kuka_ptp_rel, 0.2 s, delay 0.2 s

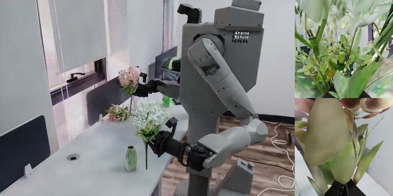R joints -1 -20 40 122 -14 -16 20, 402 158 302, 40 92 5, 91 -40 4, 6. L joints -39 -2 75 -112 45 -1 73, 125 611 308, 98 -14 17, -12 -99 -10, 12. Camera -207 1418 776, 35 -87 -34, -93 -37 0

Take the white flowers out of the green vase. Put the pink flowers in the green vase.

R: PTP_REL {A1 -2.57, A2 1.58, A3 2.25, A4 -2.51, A5 -1.03, A6 0.10, A7 3.87}
R: GRIP(0.9)
L: PTP_REL {A1 -0.13, A2 0.10, A3 0.11, A4 0.00, A5 -0.02, A6 0.33, A7 0.11}
L: GRIP(6.7)
